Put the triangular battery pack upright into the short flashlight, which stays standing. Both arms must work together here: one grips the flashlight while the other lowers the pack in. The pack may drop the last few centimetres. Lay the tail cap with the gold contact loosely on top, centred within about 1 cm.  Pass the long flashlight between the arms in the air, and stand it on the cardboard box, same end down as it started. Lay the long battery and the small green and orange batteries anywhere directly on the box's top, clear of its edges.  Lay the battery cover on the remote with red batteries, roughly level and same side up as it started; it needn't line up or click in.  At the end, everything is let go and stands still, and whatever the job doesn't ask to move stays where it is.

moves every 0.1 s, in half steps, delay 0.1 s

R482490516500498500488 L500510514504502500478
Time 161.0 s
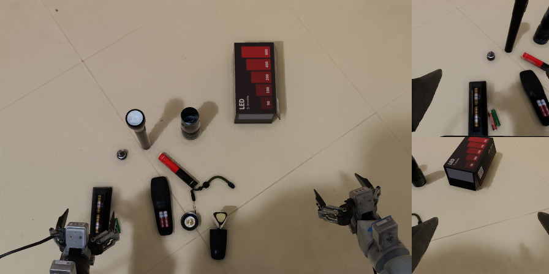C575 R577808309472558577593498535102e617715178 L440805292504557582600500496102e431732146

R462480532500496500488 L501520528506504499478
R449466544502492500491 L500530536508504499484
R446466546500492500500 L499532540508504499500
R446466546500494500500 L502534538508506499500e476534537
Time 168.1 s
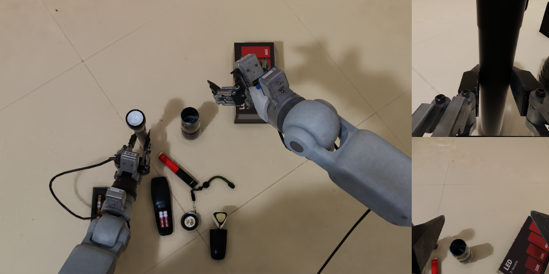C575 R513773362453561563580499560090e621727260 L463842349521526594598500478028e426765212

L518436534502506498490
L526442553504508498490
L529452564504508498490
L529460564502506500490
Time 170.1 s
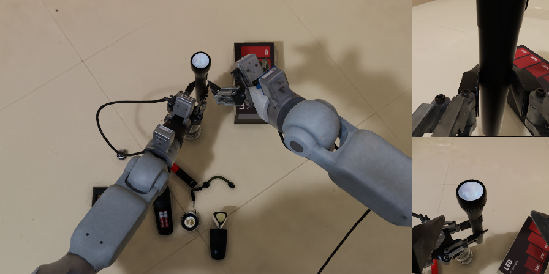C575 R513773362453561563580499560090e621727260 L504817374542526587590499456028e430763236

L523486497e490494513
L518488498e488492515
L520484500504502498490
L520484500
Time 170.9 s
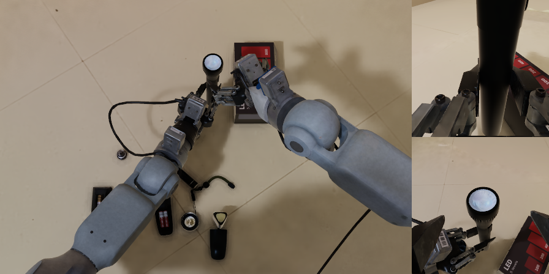C575 R513773362453561563580499560090e621727260 L510816373544526586589500455028e429762238

L516486500
L514486500
L510488501
L508490503
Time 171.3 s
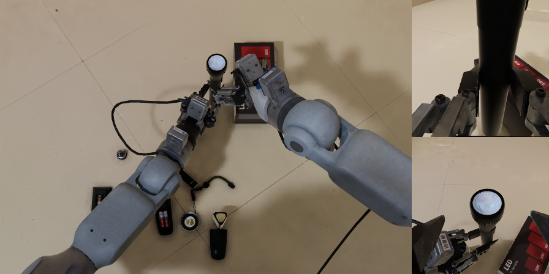C575 R513773362453561563580499560090e621727260 L512815372545526585589500454028e428762239

L506492503
L506492503
L504492502
L504492502
L504492502
L504494502
L502496500
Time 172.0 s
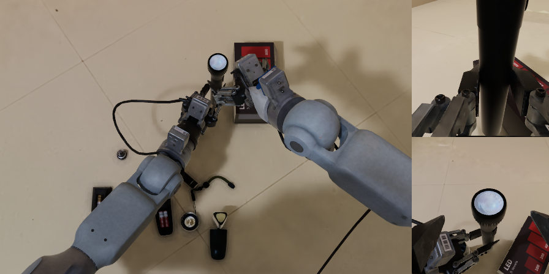C575 R513773362453561563580499560090e621727260 L513814372545526586589500453028e429762239

hold
hold
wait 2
R497510510
R494518517
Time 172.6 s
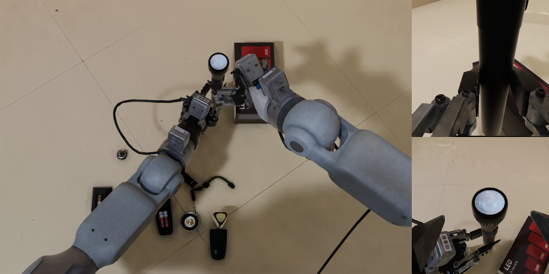C575 R513774364453561564580499560090e621726262 L513814372545525586589500453028e429762240

R490520519e495488526
R488518517e497480530
R492516515
R493514511
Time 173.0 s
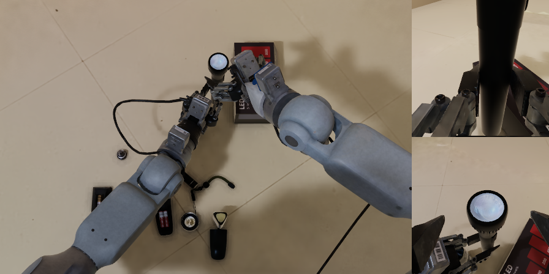C575 R511777367453561563580499560090e620725265 L513814372545525586589500453028e429762240

R491508507
R491506507e502480520
R491506507e501476524
R497506506
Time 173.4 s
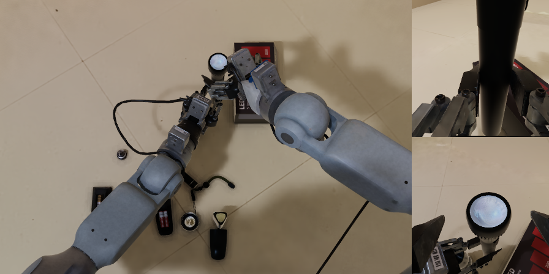C575 R509779368453561563580500560090e619724267 L513814372545525586589500453028e429762240

R495506505
R493506507
R493504505e500484516
R496502502e502478516
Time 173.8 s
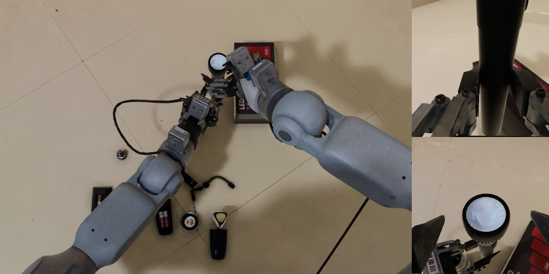C575 R509780369453561563580500560090e619722270 L513814372545525586589500453028e429762239

R500502502500498498460
R498502502500498500460
R498502500500500500460
R498500500500500500460
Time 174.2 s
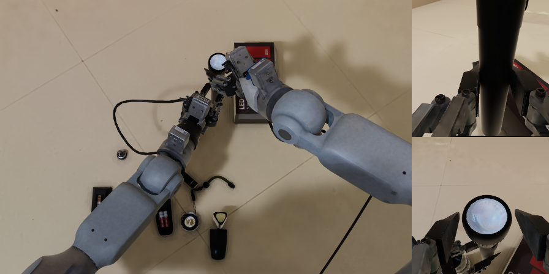C575 R509780370453561563580499560050e619721271 L513814372545525586589500453028e429762239

R496500498500500500460
R498500498500500500460
R498500500500500500460
R498500500500500500460 L500500500500500500540
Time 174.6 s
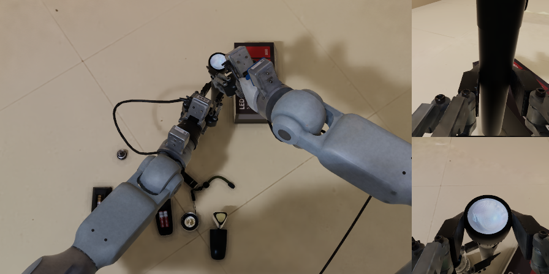C575 R509780370453561563580499560047e619721271 L513814372545525586589500453028e428762239

L500500500500500500540
R507500509 L486496478498500500537
R514498518e505480511 L473494455496498500518
R523496529e507474513 L465502442490492501505
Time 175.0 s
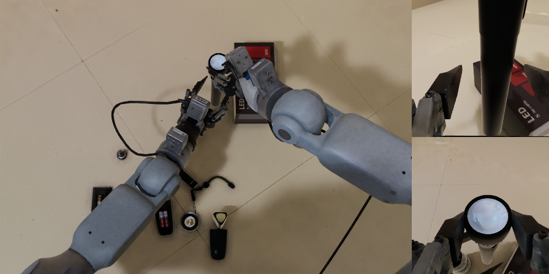C575 R510781371452562563579500561047e619719272 L508813367543527586589499455068e424761235

R526494535 L467508438486490500500e459498451
R526496533 L467510438486490500471e463496453
R526494533 L465518438486490502471
R526494535 L467522440484490500479
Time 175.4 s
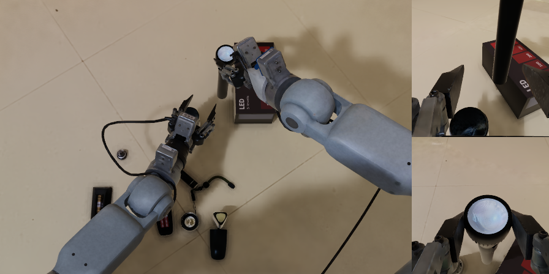C575 R514781376452562563579500561047e620717273 L501815357536535586592497462045e418761226

R526494535 L462522443484488500495
R526492535e503480510 L460524445486488500500
R526492535e503478512 L463526441486488500500
R526492535 L460528443484488502500
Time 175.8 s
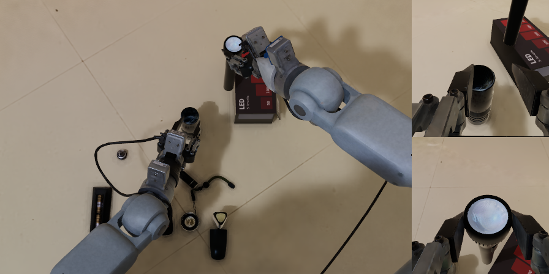C575 R518780382452561563579500561047e620715275 L492820346528544585596494471040e414760217

R526496533 L462526443484488500500
R526494533 L460524445484488500500
R524494533 L460528443484488502500
R524494533 L460526445486488502500
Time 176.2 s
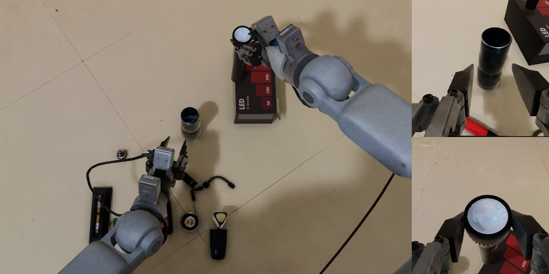C575 R524780388453562563580499561047e620713276 L483826334519555581598492482040e411759207

R522494533 L460528443484488500500e498494451
R522494533 L458530443484488500500e500492452
R520494533 L458528443484488500500
R521494531e497484512 L458528443484488502500
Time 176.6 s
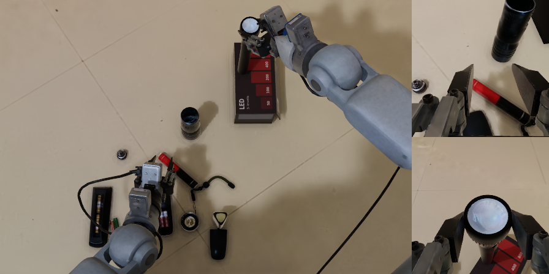C575 R527780393453562563579499561047e619712278 L475831324513563577599491491040e410757200

R519494528e499484512 L460526443484488502500
R517494524 L460528443484488500500
R517496524 L458528443484488502500
R514496522 L458528443484488502500
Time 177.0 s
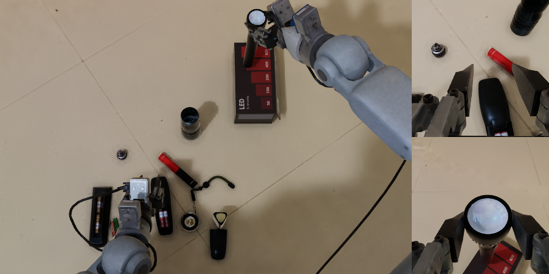C575 R531780398453562563580499561047e618710279 L466836313505571570600493501040e409755193

R514496522 L462526443486488500500
R512494519 L458528443486488502500
R512494518 L458530443484488502500
R510494517 L458528445484488502500
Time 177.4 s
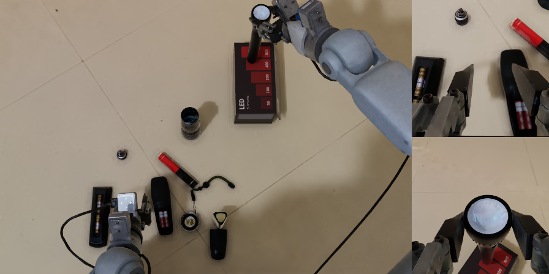C575 R534780401453562563580499560047e618710281 L458841302498578563599494511040e408753187

R508496517 L458528445484488502500e506490466
R508496515 L462530447484490500500e508490469
R508496515 L468530450486490500500
R509496513 L471526458488490501500
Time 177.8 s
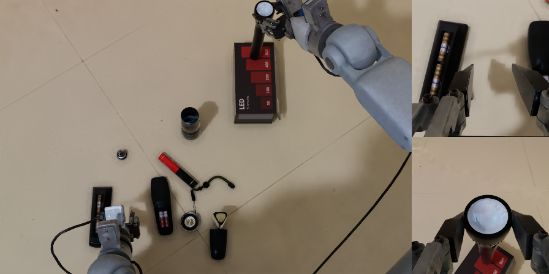C575 R536781403453562563580499560047e617710282 L449847291492584553598497520040e409751181

R505496513 L476526463490492501500
R505496513e499488508 L479526469492494501500
R505496511e499488508 L483526472490494501500
R505494509 L490516483494496501500
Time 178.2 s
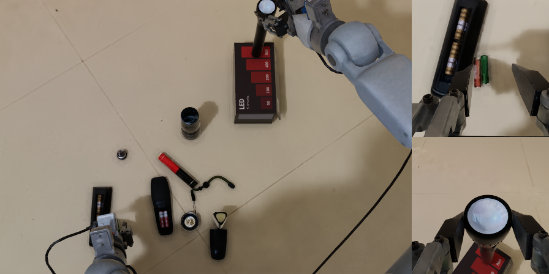C575 R536781405453562563580499560047e617709282 L445851286489587548597499524040e409750179

R503496508 L493514487496498500500
R503498508 L493518487
R501498506 L495516489
R501498506 L497516492
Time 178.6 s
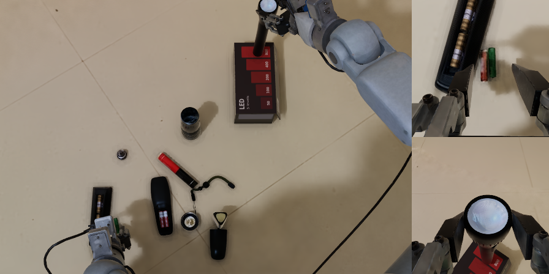C575 R537782406453562563580499560047e616709283 L444853285489588547597499525040e410750179

R500500504 L499518494
R500500504 L499516494
R500502502 L502516496
R500504502 L504516498
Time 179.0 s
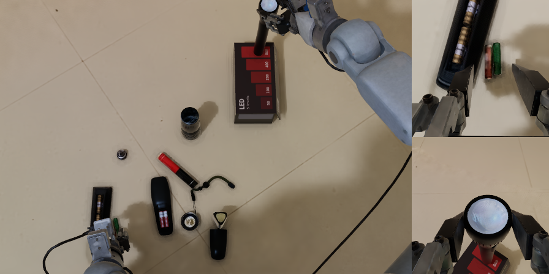C575 R537782406453561563580499560047e616709283 L443856284489588547597499525040e410750179

R500504502 L504516498
L504510498
L504504500
hold
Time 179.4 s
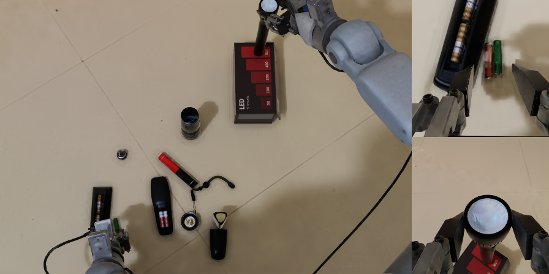C575 R538783406453562563580499560047e616709283 L444857284489588546597499525040e410751180

hold
hold
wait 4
R498506500
R496510498
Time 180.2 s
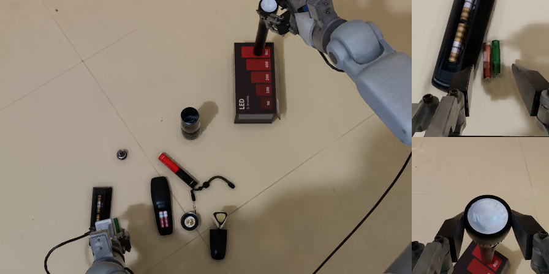C575 R537783407453561563580499560047e616709283 L444857284489588546597499525040e410751180

R496512496
R500514498
R500514500
R502514498
